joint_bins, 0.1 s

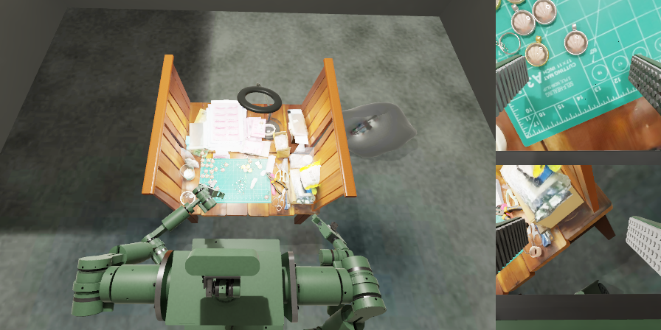R joints 65 -101 81 136 -13 -78 -144, 285 -439 210, 57 1 -82, -50 -78 -36, 85. L joints -103 -104 136 -70 9 73 -25, 492 131 40, 29 -12 -95, -40 -92 -1, 85. Camera 24 -42 1487, 41 -2 -91, 1 -100 2

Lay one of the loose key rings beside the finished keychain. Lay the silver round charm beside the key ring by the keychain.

128 128 128 128 128 128 128 255 123 126 127 137 127 123 125 255
